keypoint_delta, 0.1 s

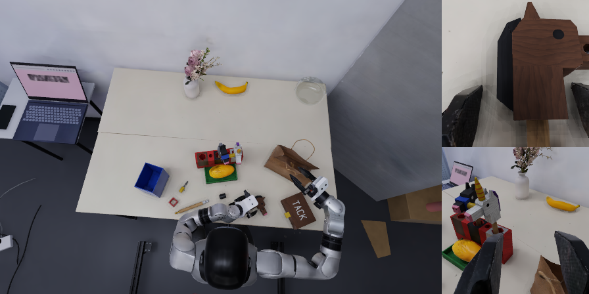R 283 848 221, -64 10 76, 76 1 65, 38. L 155 1107 142, 63 70 33, 47 -2 -88, 66. Camera 1124, 1 93 35, 100 -1 0

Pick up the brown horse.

R500500500496501497503500503 L500499501482501534520499465
